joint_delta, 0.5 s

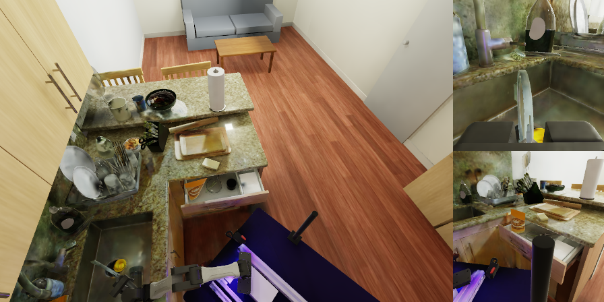R joints 18 155 110 39 45 3, 669 88 134, 88 -46 -8, -46 -89 2, 5. Camera 81 210 1426, 6 -62 -78, -100 -9 0

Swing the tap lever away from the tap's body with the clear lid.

R503491501496495499495
